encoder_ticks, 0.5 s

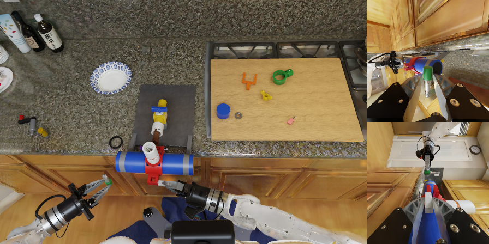R joints 99 37 -152 -125 -60 -5 -11, 277 126 63, 34 94 1, -1 0 100, 14. L joints 36 15 23 -88 78 59 76, 285 342 61, 62 -78 -7, 79 61 4, 24. Camera -12 0 1031, 49 6 -87, 0 -100 -7
3179,2470,320,627,1368,1986,1927,14,2453,2222,2311,1045,2934,2715,2909,24

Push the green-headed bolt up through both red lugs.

3179,2470,320,627,1368,1986,1927,0,2275,2169,2500,1053,2978,2724,2937,0
